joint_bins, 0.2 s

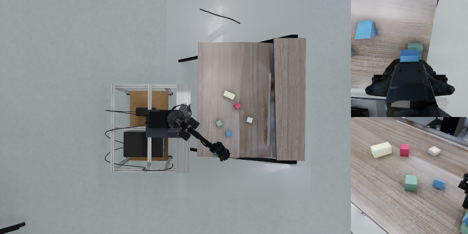R joints -37 9 25 1 58 -42, 236 -169 60, -3 2 -100, 7 -100 -2, 30. Camera 55 17 1978, -3 0 -100, 100 1 -3

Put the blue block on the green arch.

128 128 128 128 128 128 63
